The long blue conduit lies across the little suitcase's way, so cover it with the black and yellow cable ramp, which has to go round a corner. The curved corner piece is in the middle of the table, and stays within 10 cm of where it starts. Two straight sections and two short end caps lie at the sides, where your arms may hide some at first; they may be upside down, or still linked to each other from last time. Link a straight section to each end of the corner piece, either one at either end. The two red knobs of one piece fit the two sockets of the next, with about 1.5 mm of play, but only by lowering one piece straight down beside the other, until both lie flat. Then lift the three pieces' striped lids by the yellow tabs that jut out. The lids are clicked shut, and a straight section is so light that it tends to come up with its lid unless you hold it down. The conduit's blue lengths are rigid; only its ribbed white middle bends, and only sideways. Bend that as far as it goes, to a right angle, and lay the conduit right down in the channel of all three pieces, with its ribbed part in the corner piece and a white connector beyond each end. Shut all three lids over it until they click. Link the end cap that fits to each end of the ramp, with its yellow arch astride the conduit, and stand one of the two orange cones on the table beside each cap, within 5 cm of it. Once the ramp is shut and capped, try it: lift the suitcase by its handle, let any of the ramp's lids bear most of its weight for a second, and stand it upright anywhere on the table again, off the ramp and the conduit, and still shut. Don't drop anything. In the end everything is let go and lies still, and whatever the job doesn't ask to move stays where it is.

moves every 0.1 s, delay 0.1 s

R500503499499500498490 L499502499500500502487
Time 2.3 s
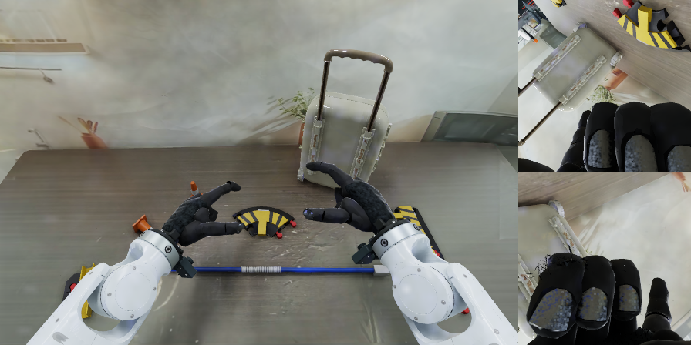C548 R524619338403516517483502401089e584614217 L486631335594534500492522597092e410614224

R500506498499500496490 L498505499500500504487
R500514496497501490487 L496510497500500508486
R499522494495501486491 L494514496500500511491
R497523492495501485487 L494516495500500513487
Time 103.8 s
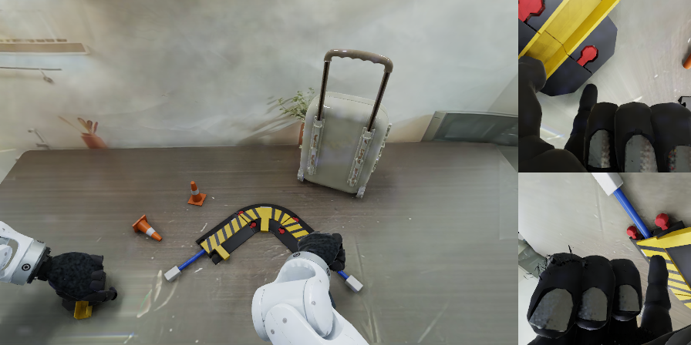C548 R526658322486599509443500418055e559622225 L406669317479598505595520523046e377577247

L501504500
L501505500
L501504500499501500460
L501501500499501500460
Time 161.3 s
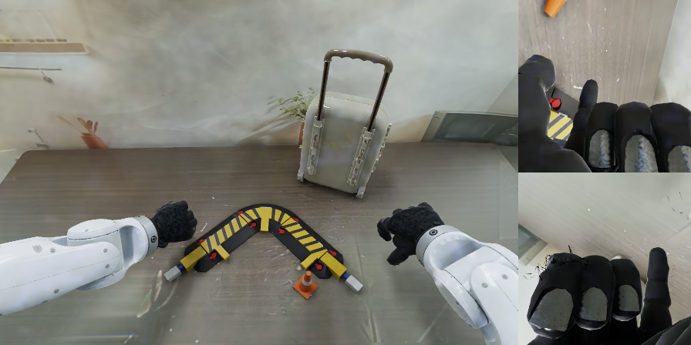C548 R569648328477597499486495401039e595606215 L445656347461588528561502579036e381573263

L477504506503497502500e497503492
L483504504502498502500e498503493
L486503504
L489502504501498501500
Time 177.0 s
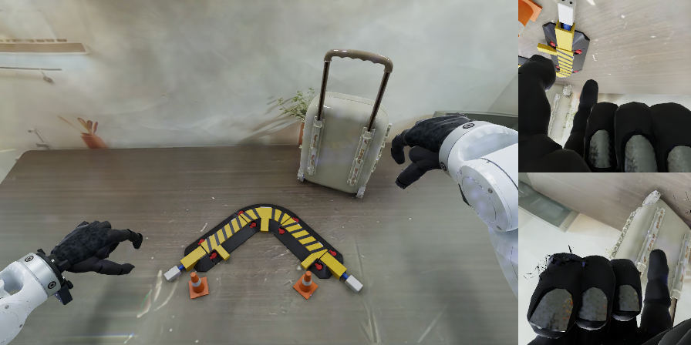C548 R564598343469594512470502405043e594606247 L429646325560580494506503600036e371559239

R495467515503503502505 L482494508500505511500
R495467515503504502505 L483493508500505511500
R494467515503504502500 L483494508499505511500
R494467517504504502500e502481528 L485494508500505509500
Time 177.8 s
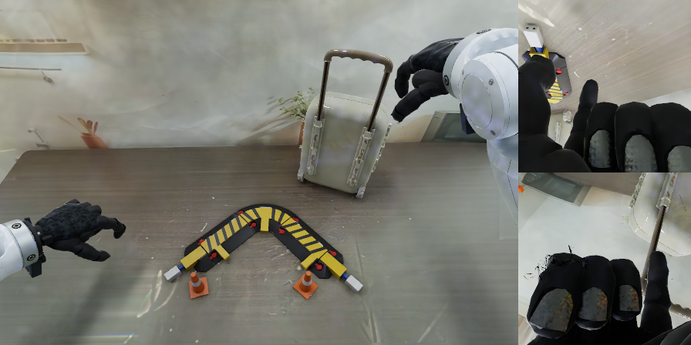C548 R560572357465590526458510410047e593594271 L418642330537592486517508598036e370556238

R492471520504505503500e496478524 L497500502
R491473522505506503500e496478522 L498500501
R492476525505507502500
R490480524505505502500
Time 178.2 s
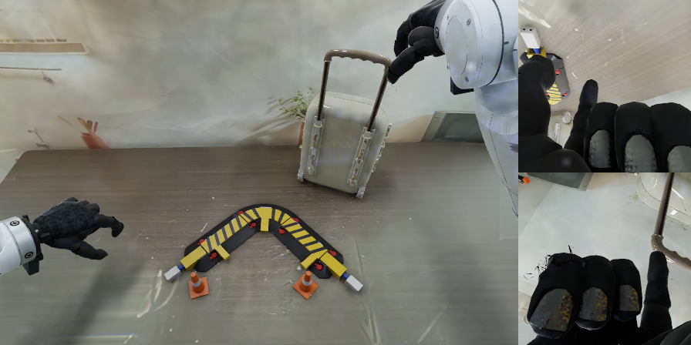C548 R557561366464586535450514415047e590587280 L417642330536592486517508598036e370556238

R494488514503503501500
R495495514503503501500
R494497517503504502500
R493498516503504502500e495494506
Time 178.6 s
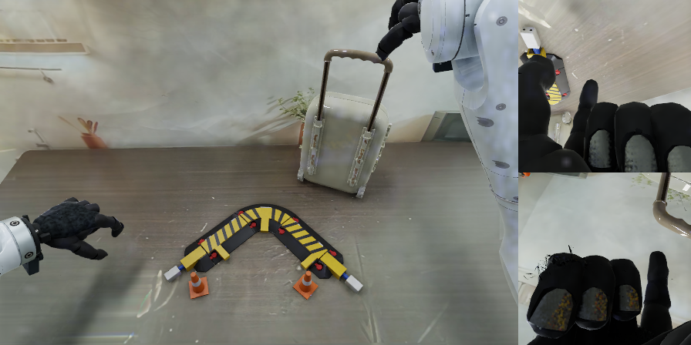C548 R554557373464584542445517418047e586584284 L417642330536592486517508598036e370556238

R495498513503503501500e498494505
R497499510502502500500
R498499508501502501500
R497500507501502501500
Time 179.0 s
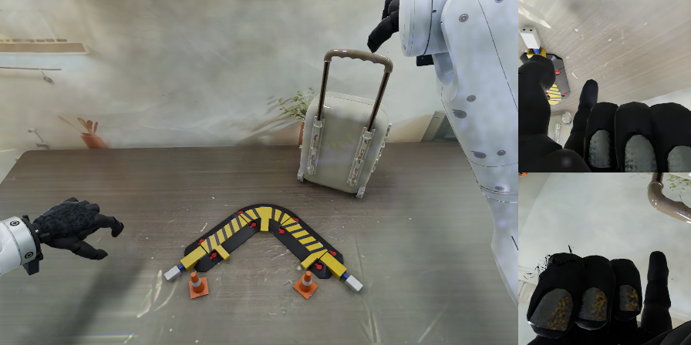C548 R553557377465582546441519421047e584583286 L417642330536592486517508598036e370556238

R497502507502502500500
R497503506
R497505506501501500500
R498504504
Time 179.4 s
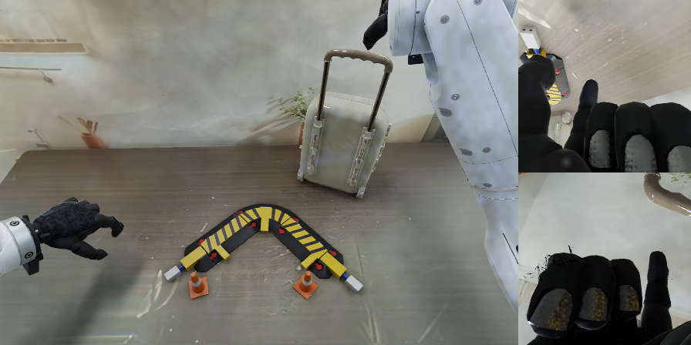C548 R552557380466580549440521423047e582583287 L417642330536592486517508598036e370556238

R499503502
hold
hold
hold
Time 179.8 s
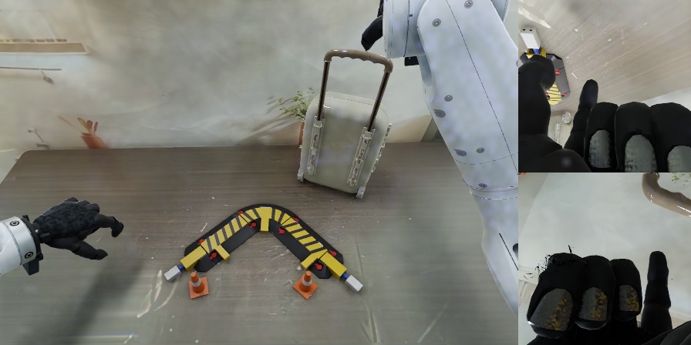C548 R552558380466580549439521423047e582584287 L417642330536592486517508598036e370556238

hold
R497505502500499501495
R496509504500498501495
R494515507500497500495
R494517509500497500500
R495516507499497500500
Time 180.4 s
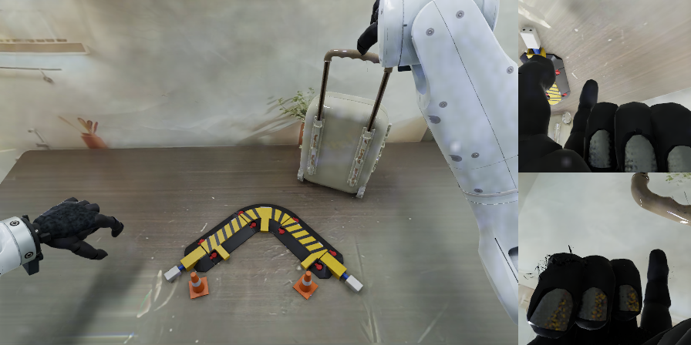C548 R550562383463580548442521421041e581586286 L417642330536592486517508598036e370556238

R495514506
R496511505
R496510504500499500500
R498505502
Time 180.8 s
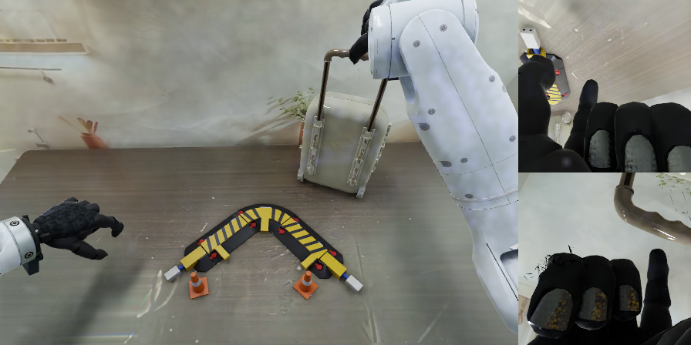C548 R548566385463580547444521420041e580588285 L417642330536592486517508598036e370556238

R498505502
R497506503
R497508503
R498506502
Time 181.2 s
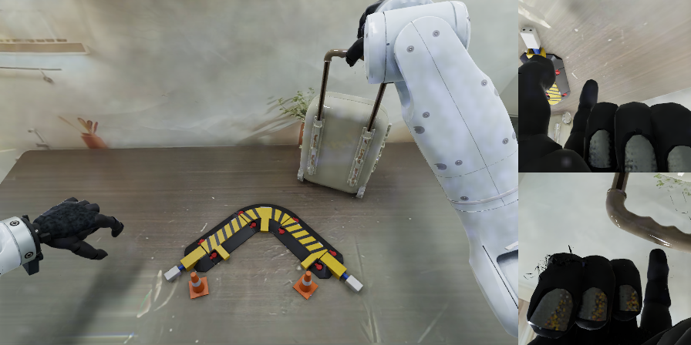C548 R547568386462580547444521420041e580588285 L417642330536592486517508598036e370556238

R499504502
R499504502
R499504501499500500465
R499503500499500500465
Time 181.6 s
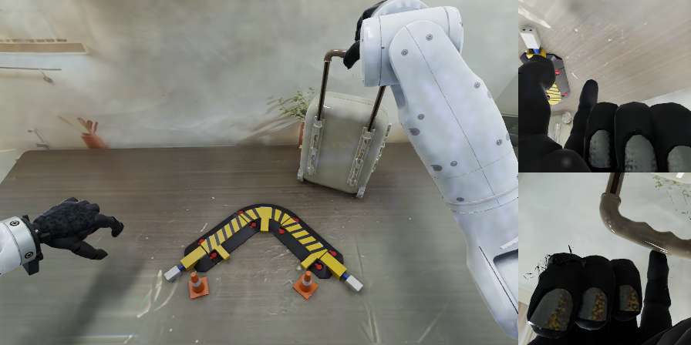C548 R546570387462580547444521420015e579589285 L417642330536592486517508598036e370556238

R500501500500500500492
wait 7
R500499500
R500497500
R500491500
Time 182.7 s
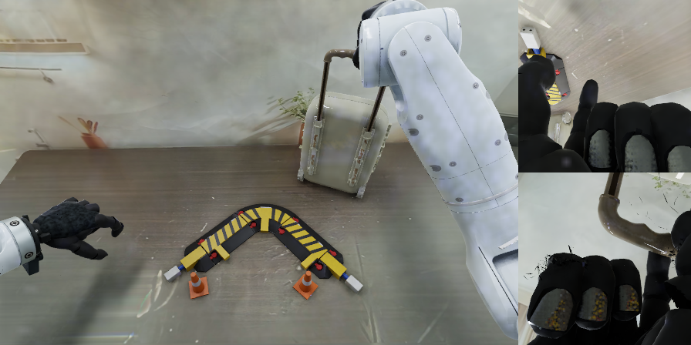C548 R546570387462580547444521420011e579588285 L417642330536592486517508598036e370556238

R500484500
R499474500
R498465500
R492466493503496500500
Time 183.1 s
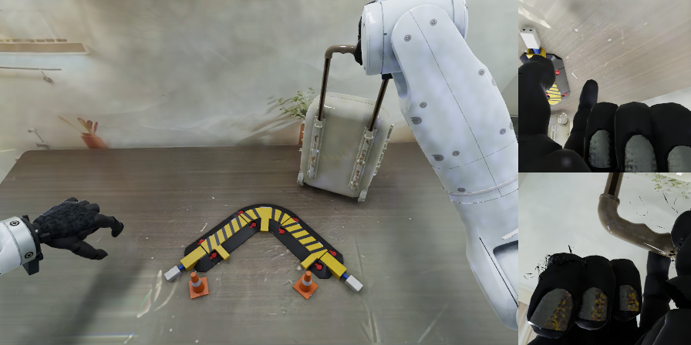C548 R546564386462581545444519419011e579586287 L417642330536592486517508598036e370556238

R487472487503494500500
R482480480503492500500
R479484476503490500500
R487489484502493500500
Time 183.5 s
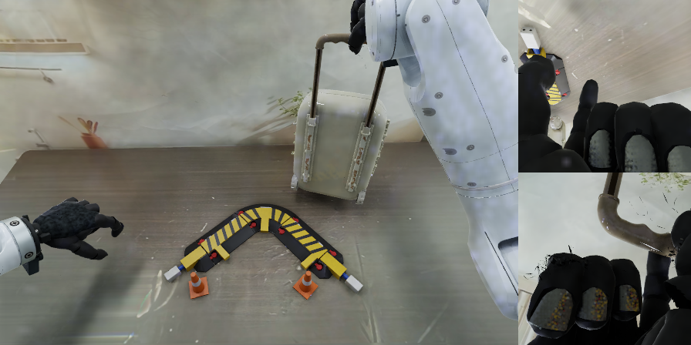C548 R538559379457581540455519413010e579584288 L417642330536592486517508598036e370556238

R487491484502493500500
R482491478502491501500
R486491483503493501500
R486490483503494500500
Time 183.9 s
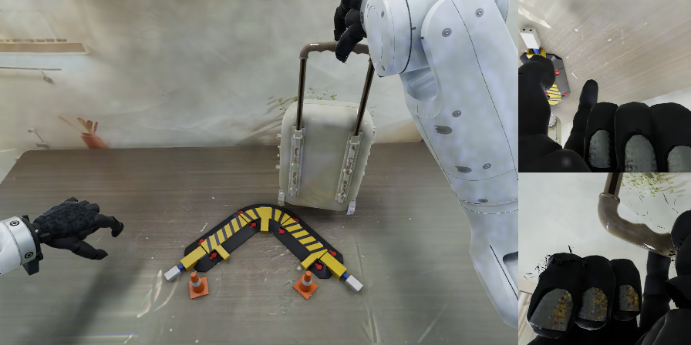C548 R531558371452581535464519408010e580586286 L417642330536592486517508598036e370556238

R482491478502491500500e506498498
R485491483502493500500e507497499
R486492484503494500500
R481491479503491500500
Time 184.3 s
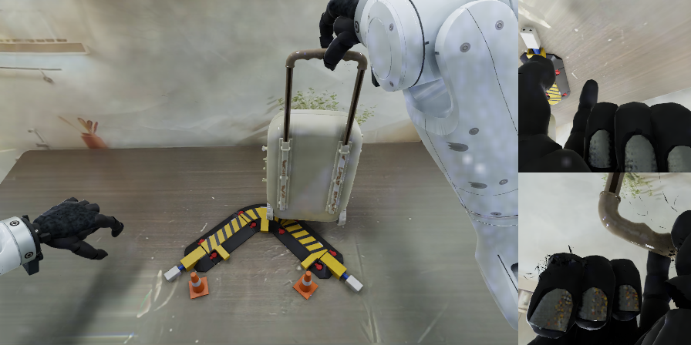C548 R524558364449581530474519405010e581587285 L417642330536592486517508598036e370556238

R485492483502493500500
R488495487502495501500
R487498487502494501500e507498498
R490497490502496501500e509496498
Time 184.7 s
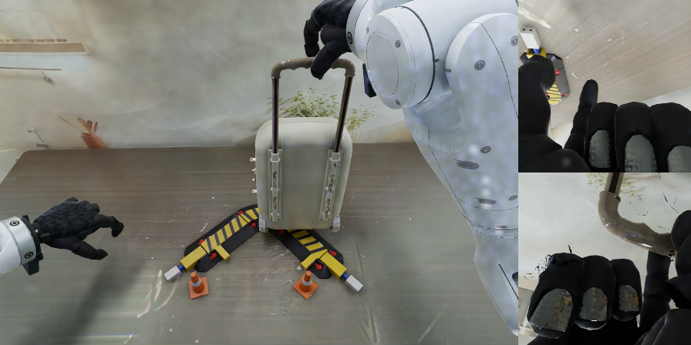C548 R518559357446581524484518403010e582588284 L417642330536592486517508598036e370556238

R497500496503499500500
R498502498503499500500
R499503499
R500502500
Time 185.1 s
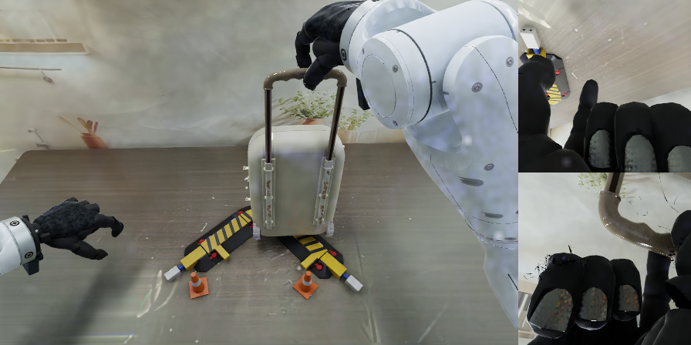C548 R516562355446581523486519403010e584588282 L417642330536592486517508598036e370556238

R501500501e508498497
R501501501e509497497
R500501500
R500504500
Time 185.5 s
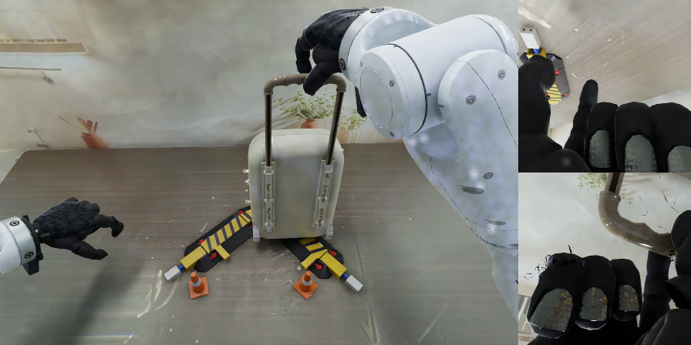C548 R517563356446580525485520403010e586589281 L417642330536592486517508598036e370556238

R500503500
R500504500
R500505499
R500505499
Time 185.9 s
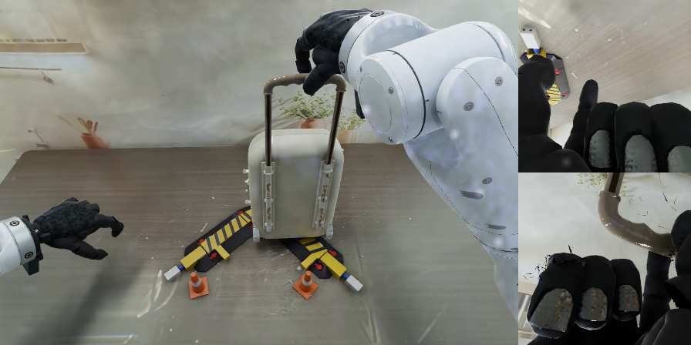C548 R517563356445580526485522404010e587589280 L417642330536592486517508598036e370556238

R500504499e504497499
R500504500e504497500
R499503499
R499503499
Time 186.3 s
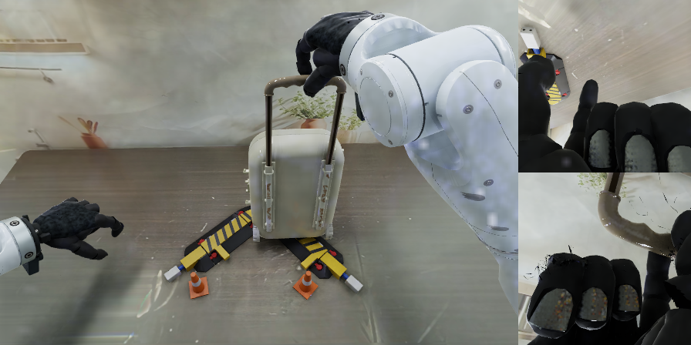C548 R517564356445579526485522404010e587588280 L417642330536592486517508598036e370556238

R499502499
R499502499
R499502499
R499502500
R500502500
R500502500
R500502499
R500502499
R500502500
R500502500
R500502500
R500502500
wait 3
R500500500
R500498500
R500491500
R499483500
R499476506
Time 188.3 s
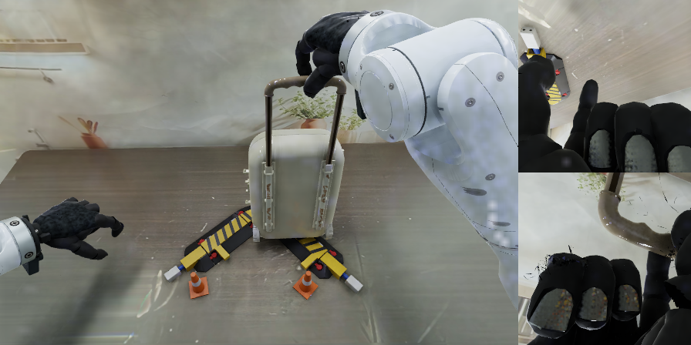C548 R517563355446581523486518403010e587586282 L417642330536592486517508598036e370556238

R499471513503501501500
R500477524503504501500e494481515
R500484533503505501500e493482514
R499490537502506500500
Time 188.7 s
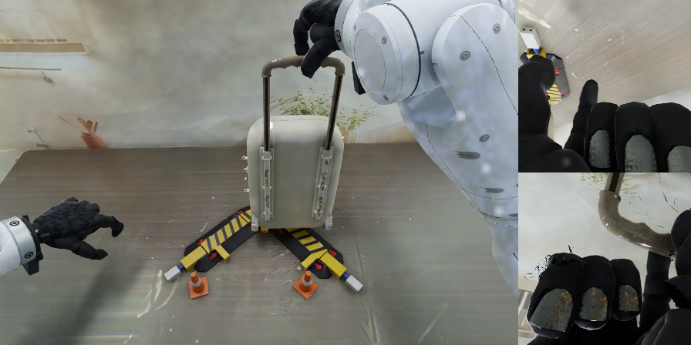C548 R516558364447581525482519403010e584581287 L417642330536592486517508598036e370556238

R498491538502506500500
R499491523503503501500
R500491523503504501500
R499491532502505501500
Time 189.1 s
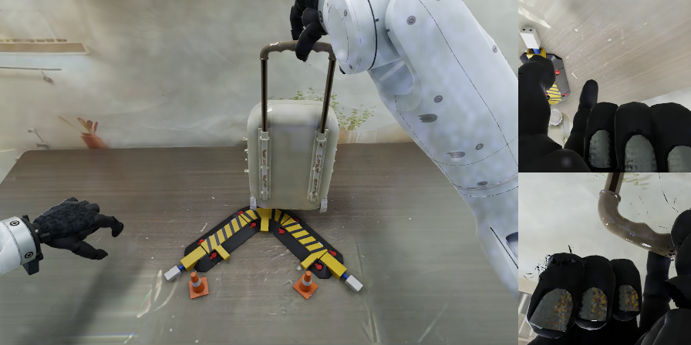C548 R515558375449581529476519405010e579578291 L417642330536592486517508598036e370556238

R499491523502503501500
R501490524503504500500
R499490532503505500500
R499490523503503500500
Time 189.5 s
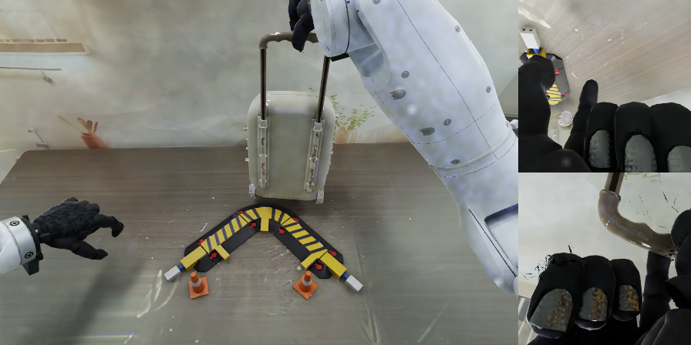C548 R515558387451581532470519406010e573575294 L417642330536592486517508598036e370556238

R500491523502504500500
R499490532502505500500
R498493530503504501500
R500498524503504501500
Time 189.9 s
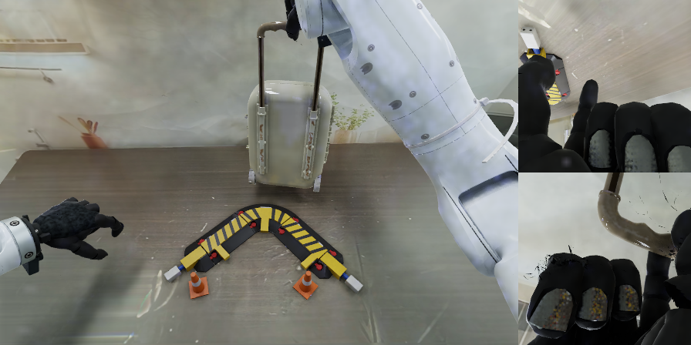C548 R514558396452581534466519408010e568572297 L417642330536592486517508598036e370556238

R501505513502502500500
R500506505
R500508502
R501509501
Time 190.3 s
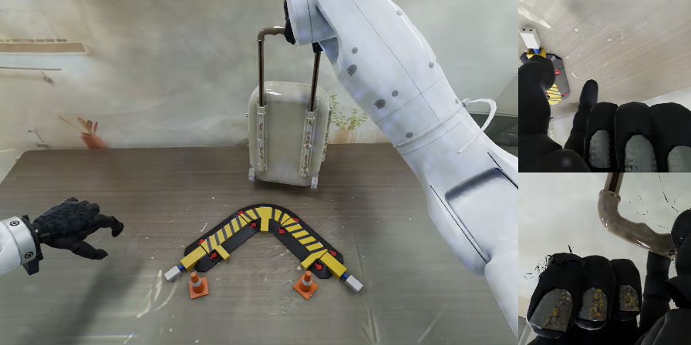C548 R514565399453581535464518408010e566573297 L417642330536592486517508598036e370556238

R501505501
R501502502
R500498502
R500498501
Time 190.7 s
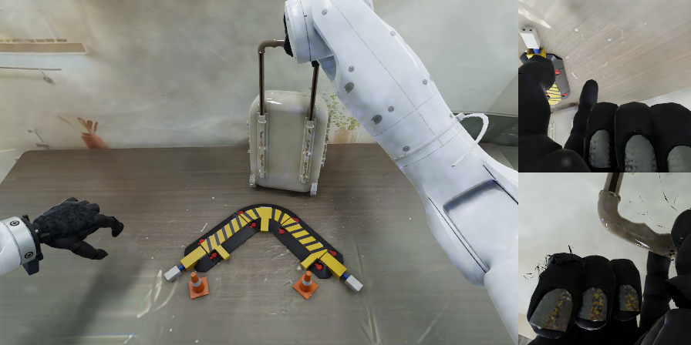C548 R514569400453581535464519409010e566576295 L417642330536592486517508598036e370556238

R500500499
R500501498
R499502493
R498502489
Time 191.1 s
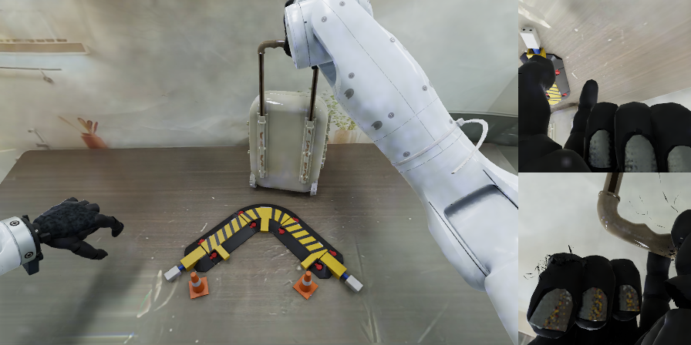C548 R514569398453580537464521409010e567578295 L417642330536592486517508598036e370556238

R497503486
R496503487
R497503490
R498503492
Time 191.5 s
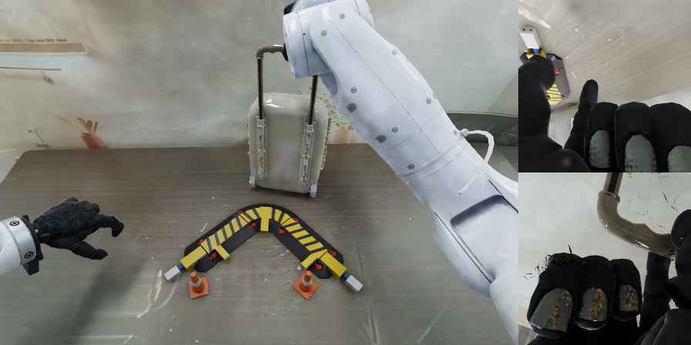C548 R513569394453580537464521409009e569580294 L417642330536592486517508598036e370556238

R499503492
R498503492
R498503493
R499503494
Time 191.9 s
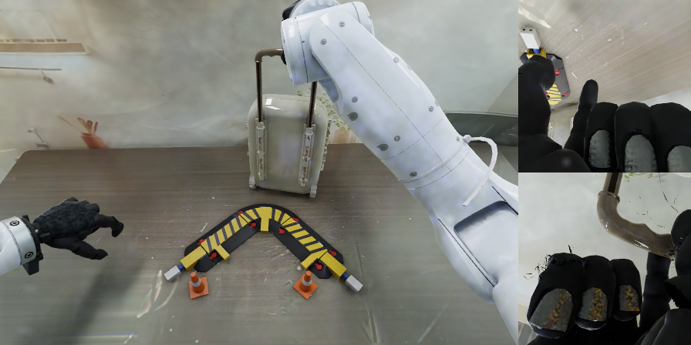C548 R512570391453580537464521409009e570581293 L417642330536592486517508598036e370556238

R499503494
R499503496
R500503498
R500503500
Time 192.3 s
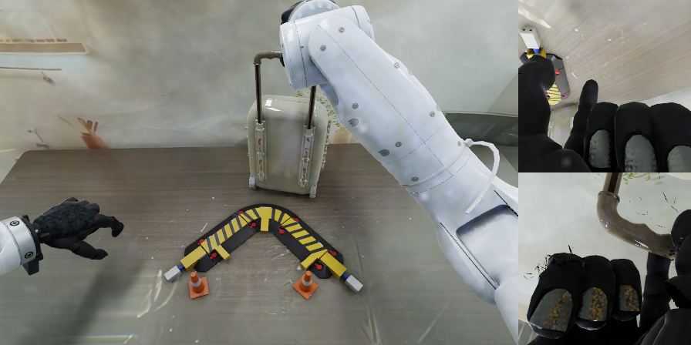C548 R512570389453580537464521409009e570581292 L417642330536592486517508598036e370556238

R500502500
R500502500
R500502500
R500502500
R500502500
R500502500499500500505
R500502500499500500505
R500502499499500500513
R500500500500500500512
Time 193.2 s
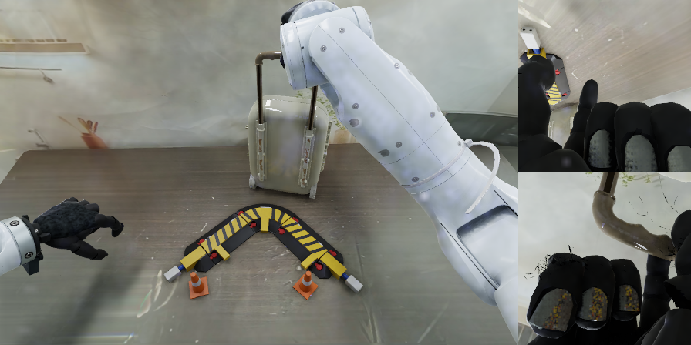C548 R512571389453581536464520409015e570581292 L417642330536592486517508598036e370556238

R500497500501500500516
R500497500501500500512
R500497499501500500516
R500498499501500500512
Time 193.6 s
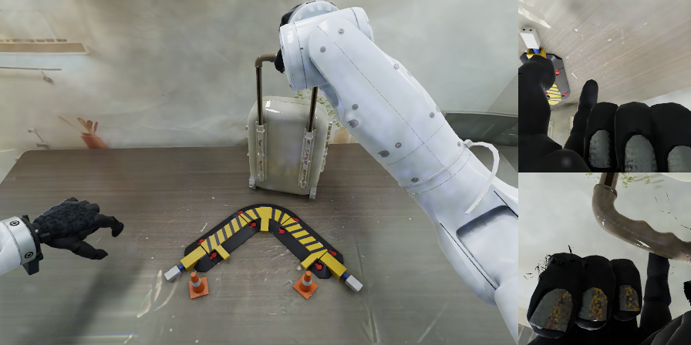C548 R512571389453580537464521409036e570581292 L417642330536592486517508598036e370556238

R500499499500500500516
R501499500500501500512
R501499500500501500516
R500499499500500500512
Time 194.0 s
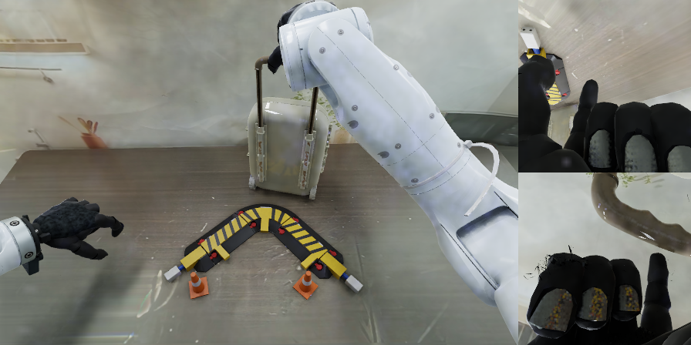C548 R512571389453580537464521409057e571581292 L417642330536592486517508598036e370556238

R499499497500500500506
R499499496
R500499496
R500500495
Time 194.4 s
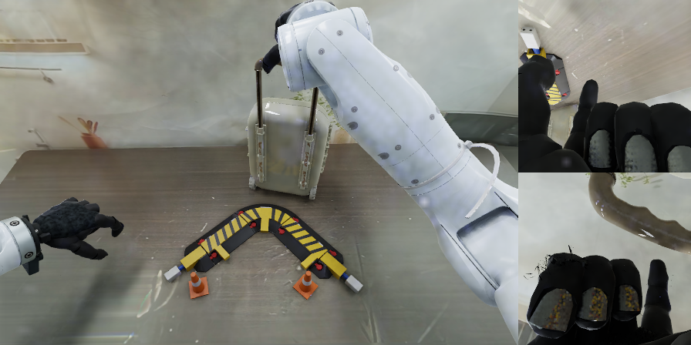C548 R511570387453580537464521409063e571581292 L417642330536592486517508598036e370556238

R500500497
R501501499
R501502500
R501501500
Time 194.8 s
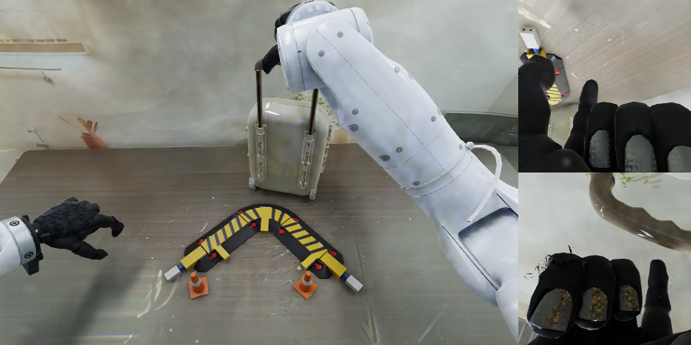C548 R511570387453580537464521409063e571581292 L417642330536592486517508598036e370556238

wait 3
R502499499
R504496498
R508488494
R511479491
R516472487
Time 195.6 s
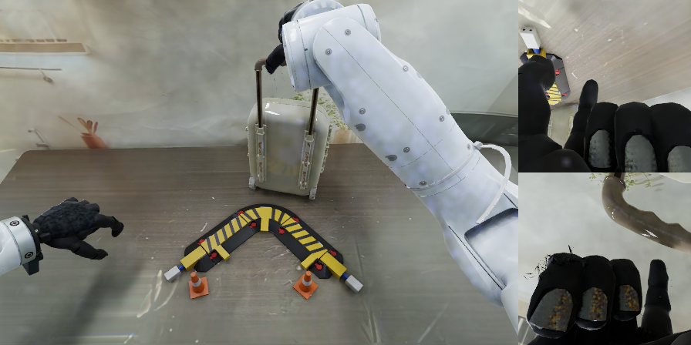C548 R514567384454581536464520409063e574580292 L417642330536592486517508598036e370556238

R520472482
R523481477
R523490475
R518497478
